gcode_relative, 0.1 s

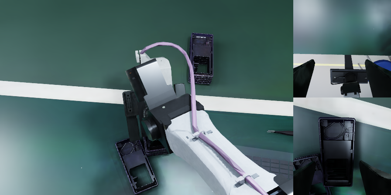R 363 -31 62, 47 11 -88, 23 -97 0, 76. L 273 280 310, 43 1 -90, 1 -100 -1, 87. Camera 69 -33 809, 44 3 -90, 7 -100 0

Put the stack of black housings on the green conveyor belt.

T1 G91 G1 X3.9 Y1.0 Z-3.6 A0.0 B0.0 C-0.3 S75.7
